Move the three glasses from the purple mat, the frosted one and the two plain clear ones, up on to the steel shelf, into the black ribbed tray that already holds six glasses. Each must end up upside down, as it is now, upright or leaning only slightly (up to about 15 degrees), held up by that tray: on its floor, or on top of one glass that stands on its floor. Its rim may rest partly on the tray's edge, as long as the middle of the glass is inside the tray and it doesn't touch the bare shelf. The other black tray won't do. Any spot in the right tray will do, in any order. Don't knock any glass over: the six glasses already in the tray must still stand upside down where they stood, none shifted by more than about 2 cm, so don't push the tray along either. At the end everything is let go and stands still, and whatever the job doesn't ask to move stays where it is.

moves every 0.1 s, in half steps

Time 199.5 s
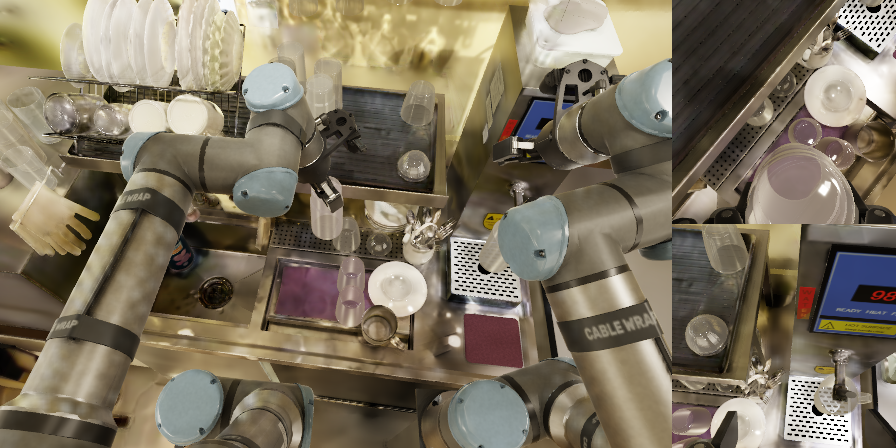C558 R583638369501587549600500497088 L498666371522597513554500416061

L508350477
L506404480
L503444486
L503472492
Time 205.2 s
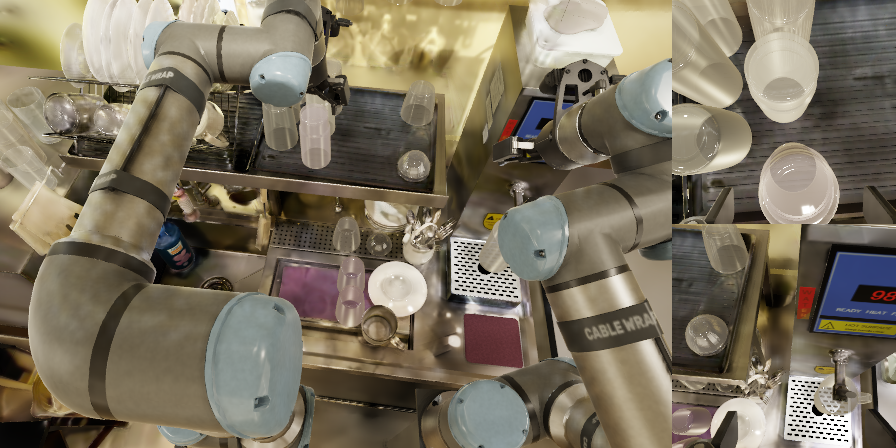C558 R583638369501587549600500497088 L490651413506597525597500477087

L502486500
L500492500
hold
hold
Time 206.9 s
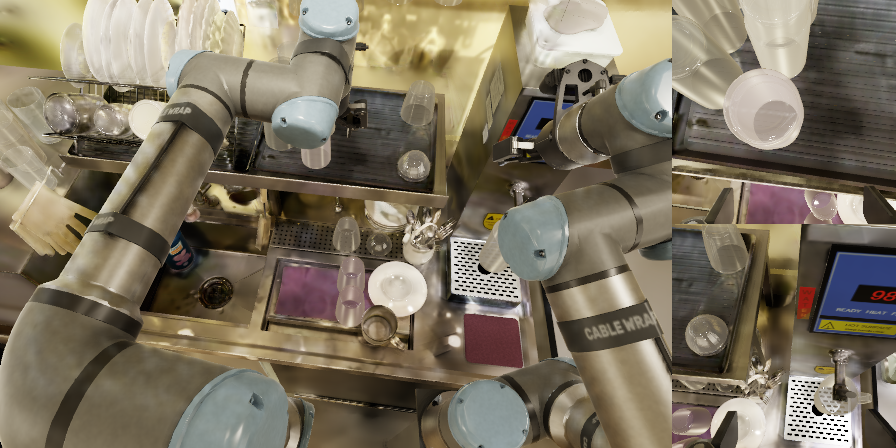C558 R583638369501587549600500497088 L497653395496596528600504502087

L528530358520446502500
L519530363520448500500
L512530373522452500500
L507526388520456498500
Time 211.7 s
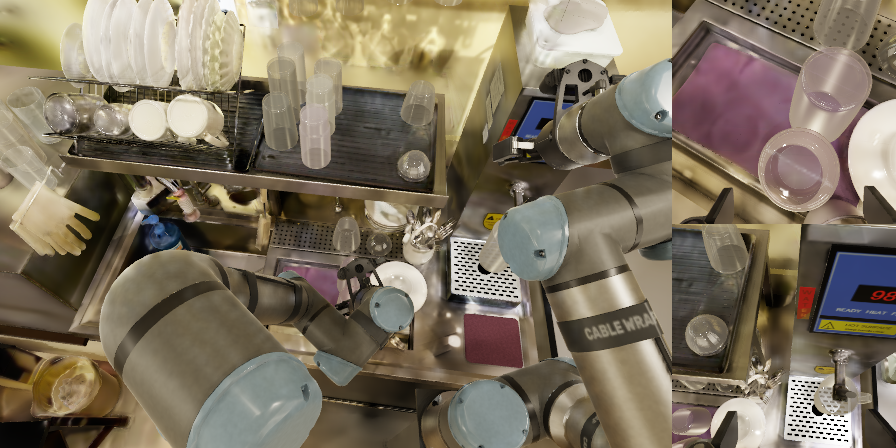C558 R583638369501587549600500497088 L514742345484590539593500537088

L492538517
L492542519
L492544519
L492544519
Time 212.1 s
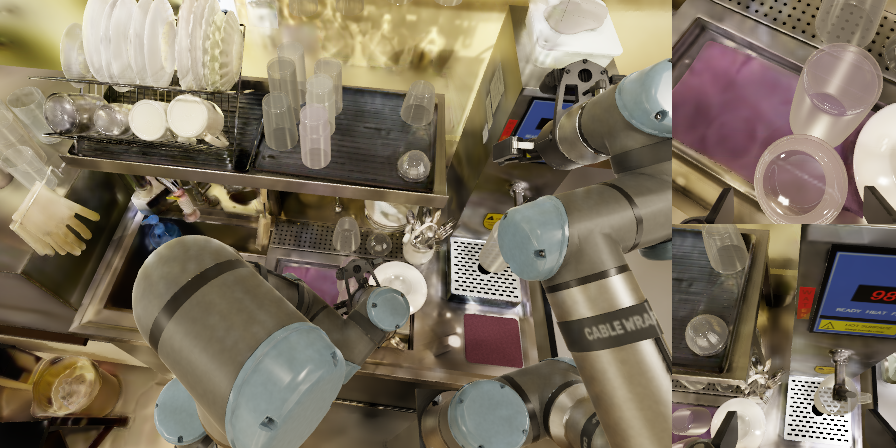C558 R583638369501587549600500497088 L513747347484590540593500537088

L492538515
L495532514
L497524510500500498460
L497518508500500498460
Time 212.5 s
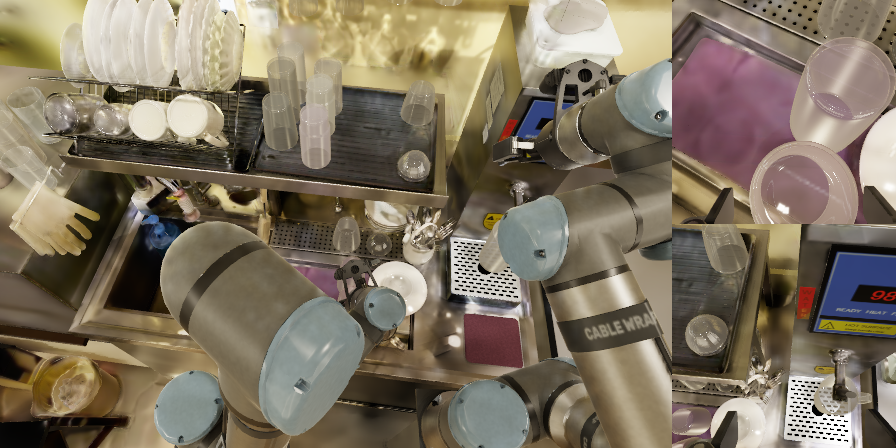C558 R583638369501587549600500497088 L512751349484590540593500537088

L498510504500500498460
L500504502
L500500502500500500460
L500498500498500500460
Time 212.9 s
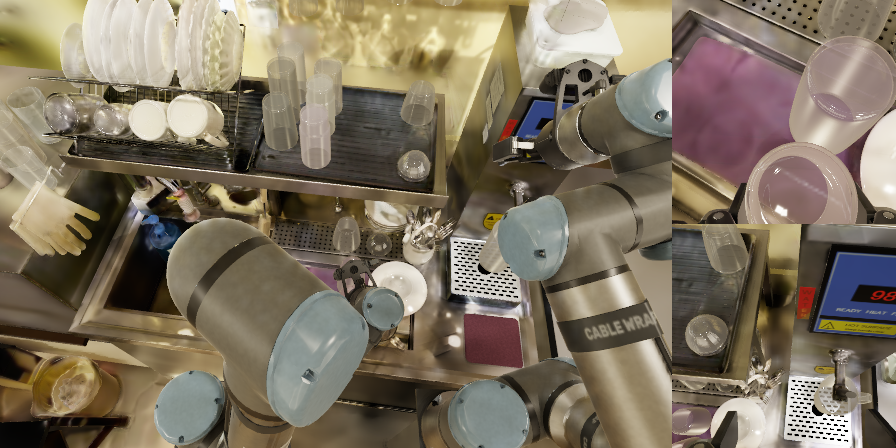C558 R583638369501587549600500497088 L512752350485590540593499537068

L500486500498500500460
L500474500498500500460
L500462500
L502460502
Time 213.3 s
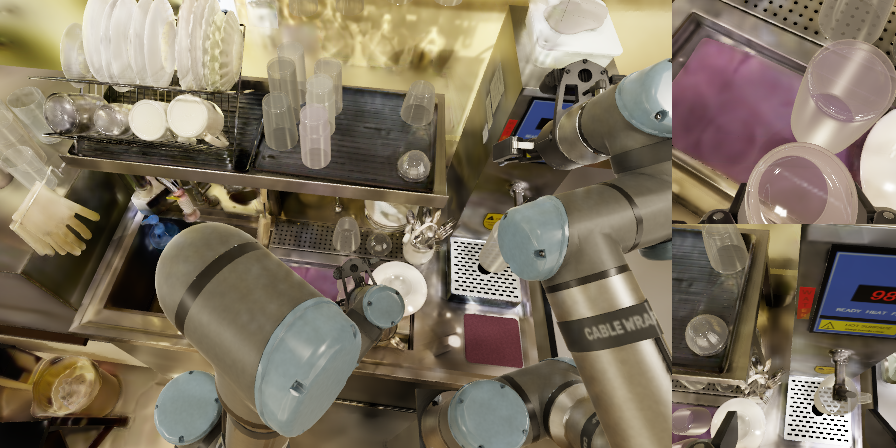C558 R583638369501587549600500497088 L512750349484591539593500537068

L502456502
L502454502
L502450502
L502454502
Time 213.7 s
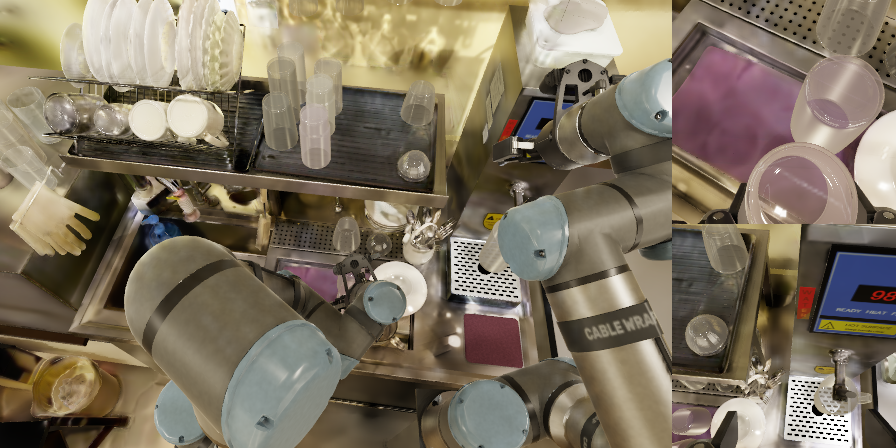C558 R583638369501587549600500497088 L512745349484591539593500537068

L502452502
L502452502
L502450502
L502454502
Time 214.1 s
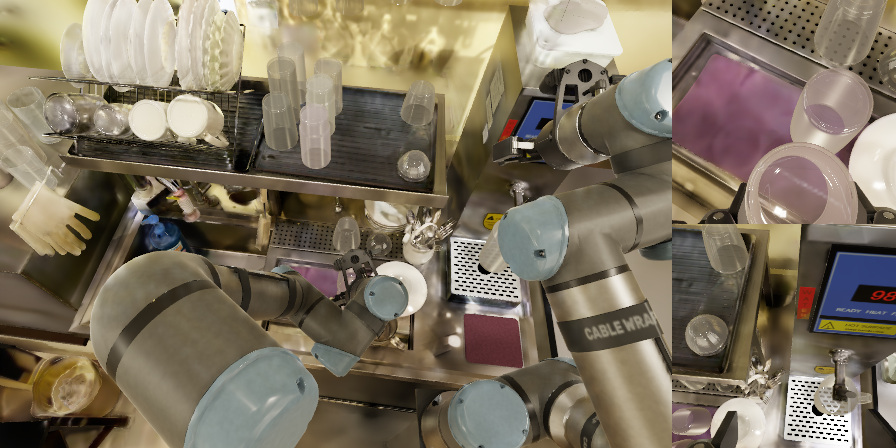C558 R583638369501587549600500497088 L512740349484591539593500537068

L502452502
L500452502
L500450502
L500454502
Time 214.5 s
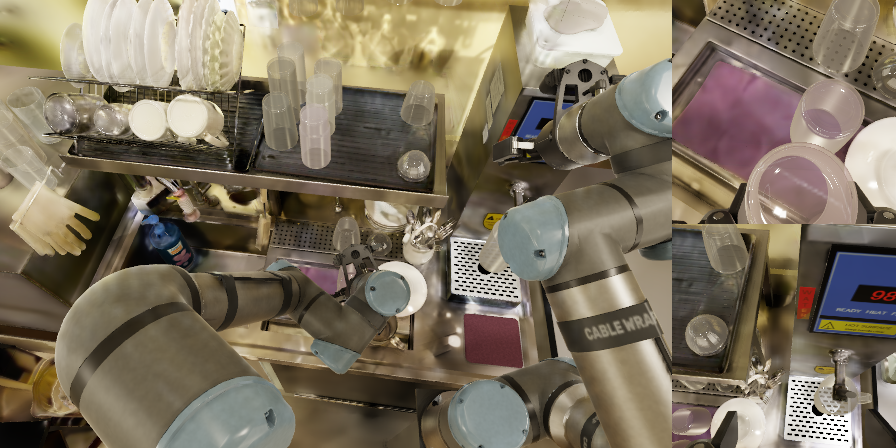C558 R583638369501587549600500497088 L512734349484591539593500537068

L502452502
L502452502
L502450502
L502454502
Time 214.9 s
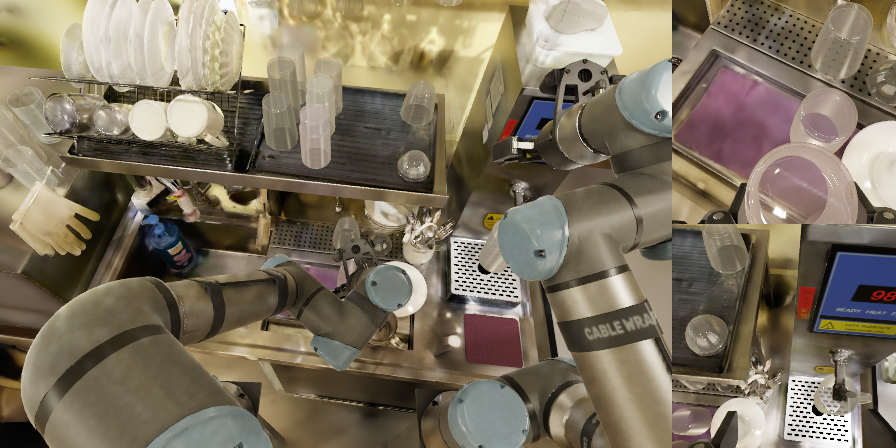C558 R583638369501587549600500497088 L512729349484591539593500537068

L502452502
L502452502
L502450502
L502454502
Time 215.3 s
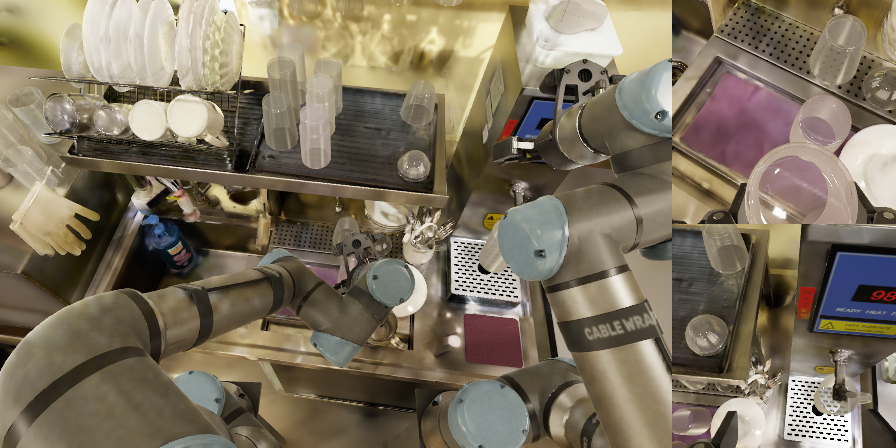C558 R583638369501587549600500497088 L512724349484591539593500537068

L502464502
L500476502
L500484502
L500490502
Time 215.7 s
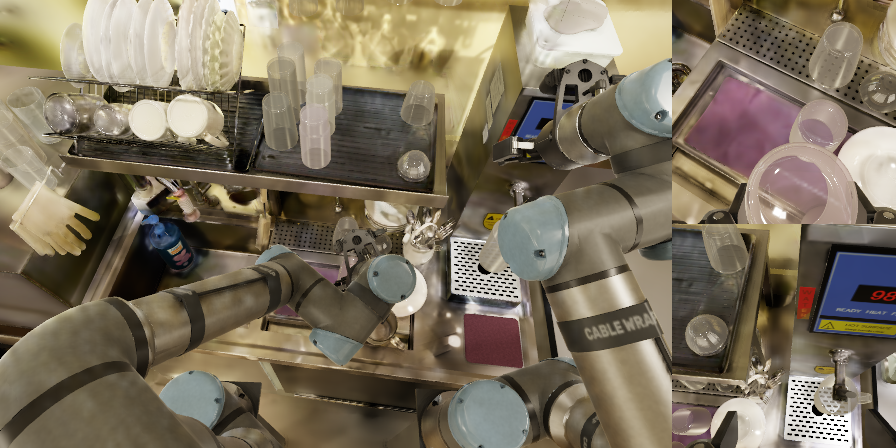C558 R583638369501587549600500497088 L512720349484591539593500537068

L502494502
L502494502
L502496502
hold
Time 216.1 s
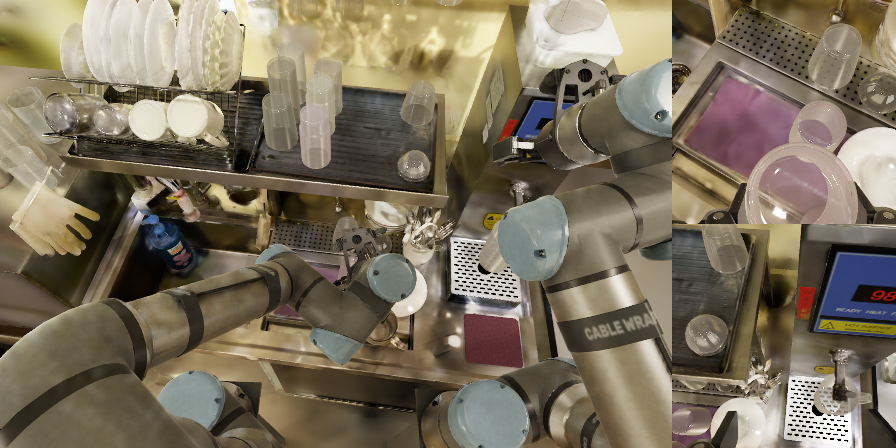C558 R583638369501587549600500497088 L512720350484591539593500537068

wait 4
L501490506
L509456527
L515406554
L517344578
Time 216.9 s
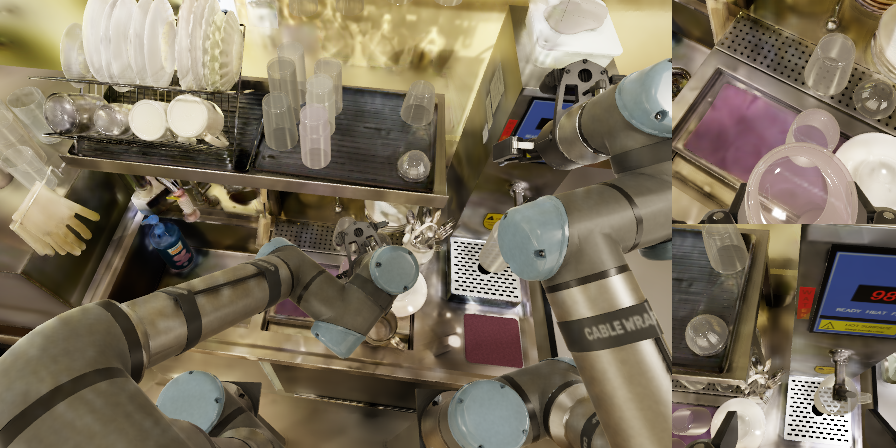C558 R583638369501587549600500497088 L513715353485591539593500537068

L511286593
L497240594
L493286570
L477272554
